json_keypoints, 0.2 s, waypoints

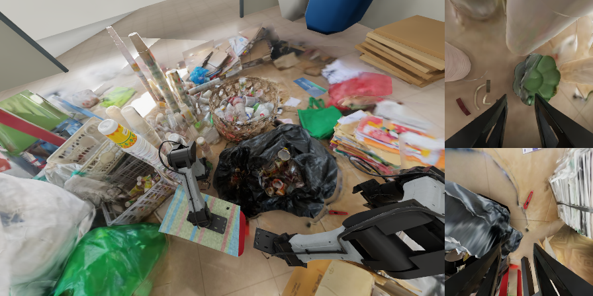R 276 -456 315, 1 -6 -100, -81 -58 2, 50. L 268 341 71, 27 34 -90, 96 -14 23, 44. Camera 56 0 966, 43 26 -87, 29 -95 -14
{"right": {"points": [274.6, -448.5, 434.8, 304.5, -435.4, 314.1, 247.9, -476.2, 315.9]}, "left": {"points": [235.8, 300.4, 179.3, 298.7, 336.3, 78.4, 236.7, 345.3, 63.4]}}

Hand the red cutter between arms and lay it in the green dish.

{"right": {"points": [282.1, -494.7, 368.0, 306.2, -477.9, 246.6, 244.4, -509.9, 249.8]}, "left": {"points": [255.1, 285.4, 222.8, 316.9, 325.8, 120.9, 242.7, 334.9, 107.8]}}
